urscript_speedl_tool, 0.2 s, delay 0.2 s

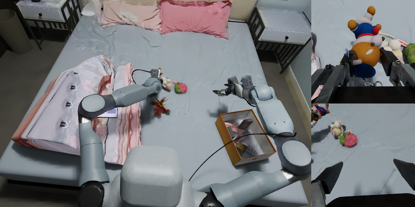R 412 914 748, -41 64 65, 85 0 53, 96. L 30 991 883, 10 64 76, 99 0 -12, 40. Camera 1115, 2 83 56, 100 -2 0

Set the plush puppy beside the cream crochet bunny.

speedl(in_tool([0.000, 0.000, 0.000, 0.00, 0.00, 0.00]), a=5) # right
rq_move(14) # right
speedl(in_tool([-0.046, -0.044, 0.105, 0.17, 0.00, -0.16]), a=5) # left
rq_move(255) # left
